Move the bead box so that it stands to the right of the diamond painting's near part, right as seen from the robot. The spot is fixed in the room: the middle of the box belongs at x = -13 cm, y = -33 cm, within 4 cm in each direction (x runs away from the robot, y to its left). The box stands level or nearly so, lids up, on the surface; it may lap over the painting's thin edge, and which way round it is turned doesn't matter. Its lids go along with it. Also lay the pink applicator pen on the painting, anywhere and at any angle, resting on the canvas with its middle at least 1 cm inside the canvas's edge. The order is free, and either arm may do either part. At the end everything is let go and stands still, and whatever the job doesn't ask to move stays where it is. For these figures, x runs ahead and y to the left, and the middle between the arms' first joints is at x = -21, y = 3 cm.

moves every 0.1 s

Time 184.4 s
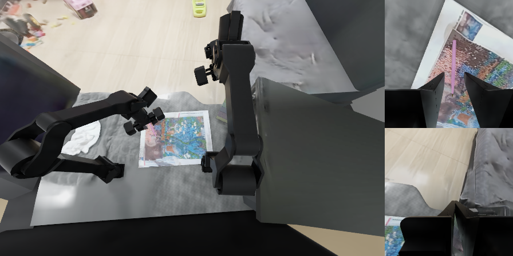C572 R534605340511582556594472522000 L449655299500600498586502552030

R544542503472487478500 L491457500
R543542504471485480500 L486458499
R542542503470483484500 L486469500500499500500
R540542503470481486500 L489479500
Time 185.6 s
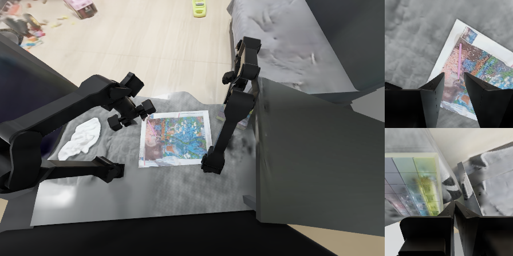C572 R570645342531593480545504589000 L443639299499600497586502552030

hold
hold
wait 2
R501506499
R502513498
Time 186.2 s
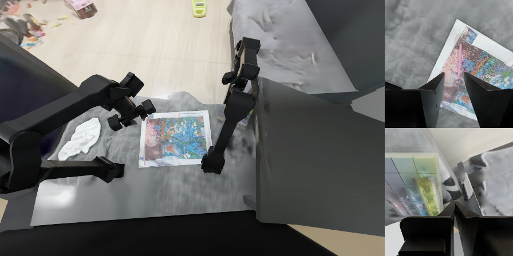C572 R570646342531593480545504589000 L443639299499600497586502552030

R502522497
R503528496
R502529495
R500526496
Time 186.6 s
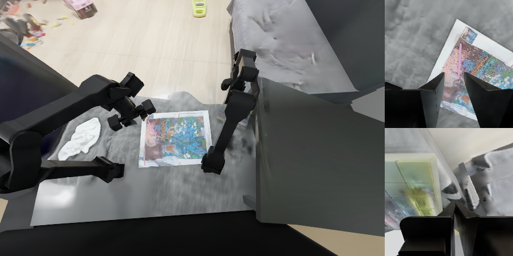C572 R571657340531593480545504589000 L443639299499600497586502552030

R496516492
R494509488
R493502486501498500500
R493501486500497500500
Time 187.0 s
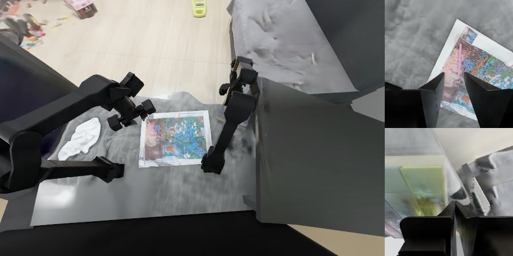C572 R569660335531593481544503590000 L443639299499600497586502552030

R492501482500496500500
R491501478500495500500
R489502472500493500500
R489501470500492500500
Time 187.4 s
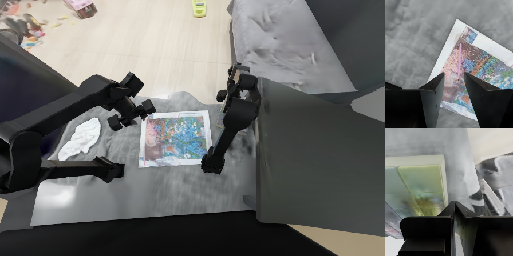C572 R565660326532593484537503593000 L443639299499600497586502552030

R489501469500492500500
R490501470500493500500
R492502475500495500500
R494501481500496500500
